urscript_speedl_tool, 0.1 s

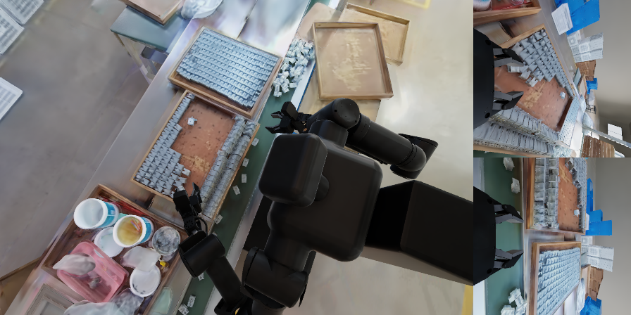R 159 977 455, -71 62 34, 41 -2 91, 62. L -203 922 136, -28 56 78, 94 1 34, 57. Camera 1101, 0 96 28, 100 0 0

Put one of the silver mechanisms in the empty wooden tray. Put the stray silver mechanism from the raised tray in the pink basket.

speedl(in_tool([-0.119, -0.135, 0.070, -0.36, -0.36, 0.30]), a=5) # right
rq_move(107) # right
speedl(in_tool([0.159, 0.070, 0.240, -0.30, -0.17, 0.24]), a=5) # left
rq_move(119) # left
